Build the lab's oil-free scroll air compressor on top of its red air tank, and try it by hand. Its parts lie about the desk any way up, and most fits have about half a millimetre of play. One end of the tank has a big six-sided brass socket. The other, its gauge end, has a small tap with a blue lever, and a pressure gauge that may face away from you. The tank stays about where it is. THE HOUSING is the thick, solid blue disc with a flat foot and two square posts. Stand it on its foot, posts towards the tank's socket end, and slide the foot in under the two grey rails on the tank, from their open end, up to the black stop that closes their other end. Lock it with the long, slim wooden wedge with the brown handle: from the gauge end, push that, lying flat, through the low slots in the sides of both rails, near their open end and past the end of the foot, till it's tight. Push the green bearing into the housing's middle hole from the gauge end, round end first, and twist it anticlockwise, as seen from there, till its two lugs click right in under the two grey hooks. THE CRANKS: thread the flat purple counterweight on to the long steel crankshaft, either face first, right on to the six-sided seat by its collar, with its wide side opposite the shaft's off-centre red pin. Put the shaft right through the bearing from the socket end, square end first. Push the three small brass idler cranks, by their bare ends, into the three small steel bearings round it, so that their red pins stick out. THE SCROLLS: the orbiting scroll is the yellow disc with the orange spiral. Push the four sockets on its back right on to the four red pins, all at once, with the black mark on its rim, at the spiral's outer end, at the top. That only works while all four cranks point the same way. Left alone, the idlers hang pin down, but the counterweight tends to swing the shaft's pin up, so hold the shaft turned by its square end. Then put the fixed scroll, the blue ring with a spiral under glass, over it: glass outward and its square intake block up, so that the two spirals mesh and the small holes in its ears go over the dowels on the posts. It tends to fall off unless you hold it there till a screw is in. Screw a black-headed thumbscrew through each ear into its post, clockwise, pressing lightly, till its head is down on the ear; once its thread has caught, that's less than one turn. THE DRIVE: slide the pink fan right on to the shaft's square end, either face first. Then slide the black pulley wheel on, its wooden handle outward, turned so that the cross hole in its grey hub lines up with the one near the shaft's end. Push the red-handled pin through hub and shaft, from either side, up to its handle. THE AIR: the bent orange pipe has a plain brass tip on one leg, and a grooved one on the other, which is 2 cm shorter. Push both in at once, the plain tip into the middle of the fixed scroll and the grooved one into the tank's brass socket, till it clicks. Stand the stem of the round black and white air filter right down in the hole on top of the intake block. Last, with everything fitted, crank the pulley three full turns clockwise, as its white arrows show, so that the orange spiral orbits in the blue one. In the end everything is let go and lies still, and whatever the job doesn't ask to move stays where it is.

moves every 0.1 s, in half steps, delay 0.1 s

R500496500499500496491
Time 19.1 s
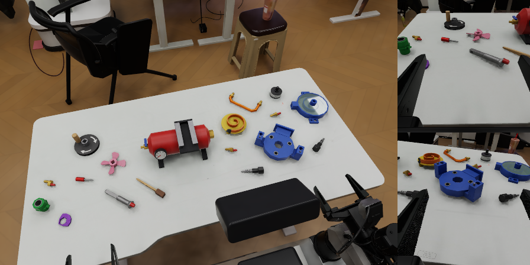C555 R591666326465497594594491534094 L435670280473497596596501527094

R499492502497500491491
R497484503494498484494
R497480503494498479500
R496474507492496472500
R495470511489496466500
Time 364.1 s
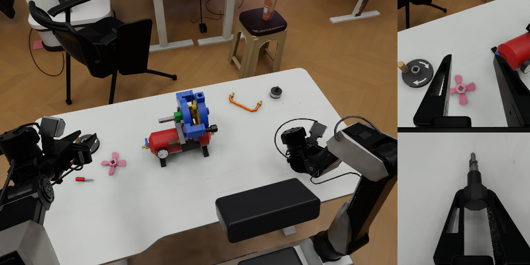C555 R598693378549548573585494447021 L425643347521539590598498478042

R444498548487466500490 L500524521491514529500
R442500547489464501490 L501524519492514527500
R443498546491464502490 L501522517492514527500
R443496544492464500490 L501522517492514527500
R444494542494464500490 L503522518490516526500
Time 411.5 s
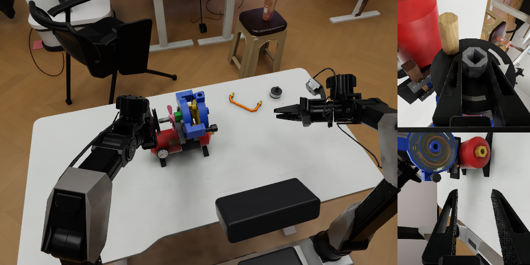C555 R557655376411538525543589517034 L464659370505568573479429567022

L512500503
L515500505
L514500502
L514500502
L513500504
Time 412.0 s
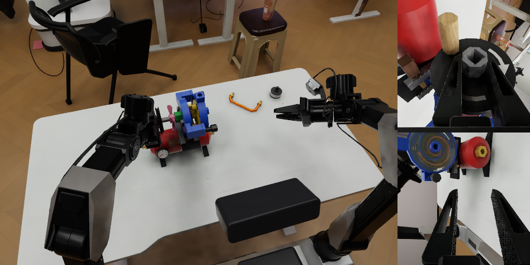C555 R557655376411538525543589517034 L466659370505567574479429567022

L513500504
L513502504
L515502505
L513500504
L513500504
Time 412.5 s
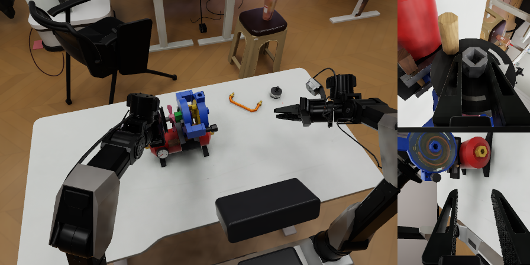C555 R557655376411538525543589517034 L469659371505567574479429567022

L513500504
L513502504
L512502503
L508502502
L508502502
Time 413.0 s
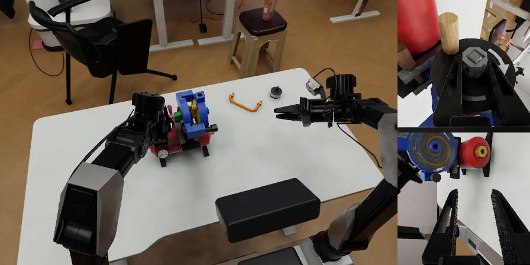C555 R557655376411538525543589517034 L471659372505568574479429567022

L508500502
L510502503
L510502503
L510502503
L510502503
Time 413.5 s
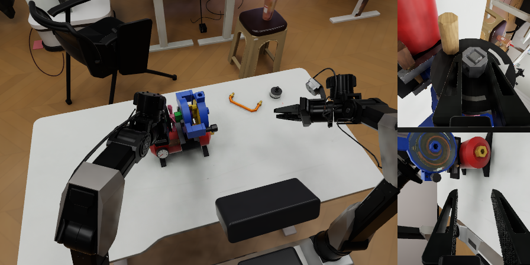C555 R557655376411538525543589517034 L472659372503568573479429567022

L510502503
L508502502
L508502502
L500500500
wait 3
L498500499500500500520
L498498499500498500520
